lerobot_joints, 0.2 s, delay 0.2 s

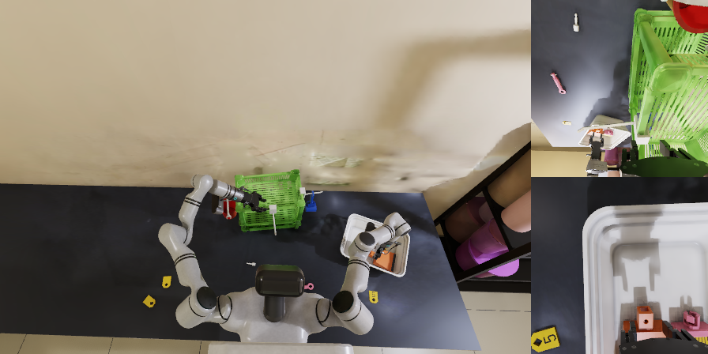R joints 64 87 52 -37 95 -74 51, 326 -505 66, -1 -3 -100, 93 -37 0, 45. L joints -66 -76 100 51 75 86 58, 440 51 325, 8 -71 -70, 99 12 0, 39. Camera -126 14 1422, 54 2 -84, 3 -100 -1
{"right_j1.pos": 64.0, "right_j2.pos": 86.8, "right_j3.pos": 52.5, "right_j4.pos": -36.9, "right_j5.pos": 95.0, "right_j6.pos": -74.0, "right_j7.pos": 51.2, "right_grip.pos": 71, "left_j1.pos": -66.1, "left_j2.pos": -76.2, "left_j3.pos": 100.0, "left_j4.pos": 51.4, "left_j5.pos": 74.5, "left_j6.pos": 86.5, "left_j7.pos": 57.9, "left_grip.pos": 61}

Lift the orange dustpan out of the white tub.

{"right_j1.pos": 59.7, "right_j2.pos": 87.7, "right_j3.pos": 52.9, "right_j4.pos": -30.2, "right_j5.pos": 95.5, "right_j6.pos": -70.8, "right_j7.pos": 54.8, "right_grip.pos": 71, "left_j1.pos": -66.1, "left_j2.pos": -76.2, "left_j3.pos": 100.0, "left_j4.pos": 51.4, "left_j5.pos": 74.5, "left_j6.pos": 86.5, "left_j7.pos": 57.9, "left_grip.pos": 62}
